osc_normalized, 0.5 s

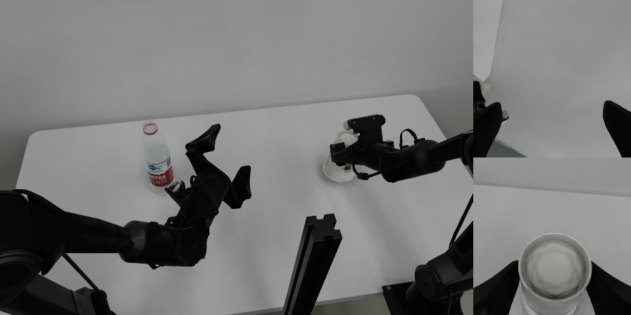R 368 -252 112, 79 11 -60, 14 -99 0, 64. L 251 51 270, 89 -46 -4, 29 48 83, 99. Camera -235 102 834, 64 -9 -77, -13 -99 0

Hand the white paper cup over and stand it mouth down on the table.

[-0.003, 0.001, -0.054, -0.007, 0.006, 0.000, -0.24, -0.001, -0.002, 0.001, 0.000, 0.000, 0.000, -1.00]
